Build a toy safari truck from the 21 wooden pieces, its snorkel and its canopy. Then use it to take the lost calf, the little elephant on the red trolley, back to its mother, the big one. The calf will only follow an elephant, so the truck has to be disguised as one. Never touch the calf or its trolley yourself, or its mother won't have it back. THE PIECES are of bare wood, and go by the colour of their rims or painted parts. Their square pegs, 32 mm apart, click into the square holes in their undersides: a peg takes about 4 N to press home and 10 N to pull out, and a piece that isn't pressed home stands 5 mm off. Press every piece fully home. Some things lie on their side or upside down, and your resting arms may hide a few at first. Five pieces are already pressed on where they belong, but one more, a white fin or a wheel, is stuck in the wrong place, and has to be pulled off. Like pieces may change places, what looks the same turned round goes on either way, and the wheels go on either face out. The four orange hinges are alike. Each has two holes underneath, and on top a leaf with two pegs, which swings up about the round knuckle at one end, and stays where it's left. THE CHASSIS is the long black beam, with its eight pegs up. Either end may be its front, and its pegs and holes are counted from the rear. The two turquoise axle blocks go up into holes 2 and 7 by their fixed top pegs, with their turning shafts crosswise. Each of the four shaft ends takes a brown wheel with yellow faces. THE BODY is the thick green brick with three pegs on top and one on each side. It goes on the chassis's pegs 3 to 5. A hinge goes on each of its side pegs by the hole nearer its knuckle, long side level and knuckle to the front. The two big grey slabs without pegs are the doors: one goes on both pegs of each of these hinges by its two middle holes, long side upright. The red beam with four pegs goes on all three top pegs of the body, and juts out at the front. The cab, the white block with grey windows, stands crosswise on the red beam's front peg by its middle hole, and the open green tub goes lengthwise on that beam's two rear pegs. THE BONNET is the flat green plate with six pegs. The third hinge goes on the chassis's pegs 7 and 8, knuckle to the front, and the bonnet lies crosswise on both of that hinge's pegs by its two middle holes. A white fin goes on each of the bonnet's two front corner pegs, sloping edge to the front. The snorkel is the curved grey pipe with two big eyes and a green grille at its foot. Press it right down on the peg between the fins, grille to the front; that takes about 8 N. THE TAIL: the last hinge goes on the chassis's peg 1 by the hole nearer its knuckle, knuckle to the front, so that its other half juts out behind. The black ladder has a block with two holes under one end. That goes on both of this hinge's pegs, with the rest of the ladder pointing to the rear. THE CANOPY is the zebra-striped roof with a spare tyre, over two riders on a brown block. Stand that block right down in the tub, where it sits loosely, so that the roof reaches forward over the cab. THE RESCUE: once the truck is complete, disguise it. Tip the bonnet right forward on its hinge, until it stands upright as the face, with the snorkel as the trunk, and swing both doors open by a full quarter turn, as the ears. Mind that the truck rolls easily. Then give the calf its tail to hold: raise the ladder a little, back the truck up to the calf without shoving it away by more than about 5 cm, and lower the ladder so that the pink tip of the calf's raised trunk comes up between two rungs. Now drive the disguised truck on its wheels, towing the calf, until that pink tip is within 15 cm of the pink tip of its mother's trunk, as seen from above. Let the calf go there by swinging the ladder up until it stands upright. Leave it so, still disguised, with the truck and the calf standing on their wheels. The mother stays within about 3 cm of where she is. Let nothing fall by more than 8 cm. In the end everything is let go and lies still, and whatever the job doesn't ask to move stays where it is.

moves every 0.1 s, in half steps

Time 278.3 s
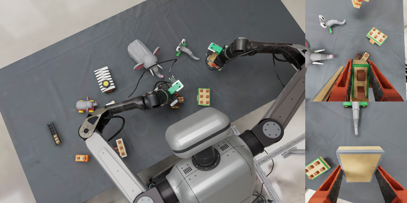C578 R585789367482597516558497582063 L528780322545581536561501420031

R489480483510494507490 L496492512495490497490
R489480483507494508490 L493494512495488497490
R487480482507492508490 L496494512495488497490
R485478481507492508490 L496492512495488497490
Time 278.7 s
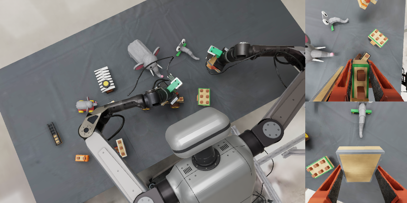C578 R582786363476595520553496585063 L527779324545582536567496426031

R485478481507492508490 L496492512495488497490
R484476480509494509490 L494494511495488497490
R485476478508494511490 L494494511495488497490
R491482486505494507490 L495496509496492498490
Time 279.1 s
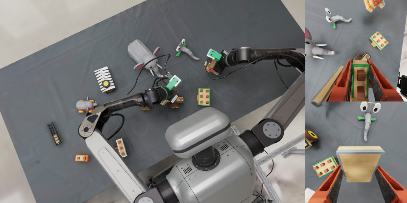C578 R579783358469593522549496587063 L526779325544582536572492431031

R492484489504496505490 L497496510496494498490
R488482484505494507490 L497494510496490495490
R483480477506492510490 L496492512496488495490
R484480480507492508490 L494494511495488497490
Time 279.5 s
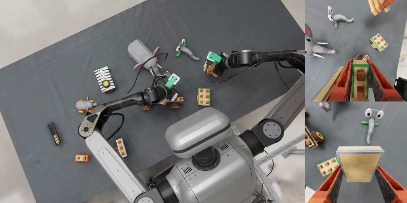C578 R576781355464591523545495589063 L526778326544582536576488436031

R484480480507494508490 L494494511495488497490
R482478479506492510490 L494494511495490497490
R487482482505494507490 L495494509496492498490
R488482484505494507490 L497494510496490498490
